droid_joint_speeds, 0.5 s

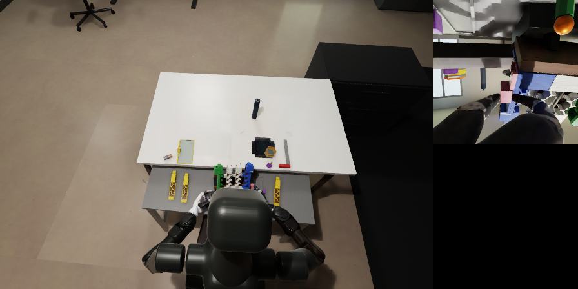R joints -13 -33 38 5 -147 16 -30, 424 -131 26, 96 22 -17, -23 97 0, 14, tips -10 90 171, -11 127 185, -17 88 124, -37 96 123, -56 103 119. L joints -3 24 -37 -2 -46 1 15, 372 81 7, 35 -91 23, 86 22 -45, 21, tips -10 98 165, -12 147 168, 6 108 114, 22 106 114, 43 109 112. Camera -90 49 1281, 53 3 -85, 6 -100 1

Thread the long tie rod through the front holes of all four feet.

[0.01, 0.00, 0.00, 0.03, 0.00, 0.03, -0.03, 0.78, 0.000, 0.000, 0.000, 0.000, 0.003, 0.001, 0.000, 0.000, 0.000, 0.000, 0.000, 0.000, 0.000, 0.000, 0.000, 0.00, 0.00, 0.00, 0.00, 0.00, 0.00, 0.00, 1.00, 0.000, 0.000, 0.000, 0.000, 0.000, 0.000, 0.000, 0.000, 0.000, 0.000, 0.000, 0.000, 0.000, 0.000, 0.000]
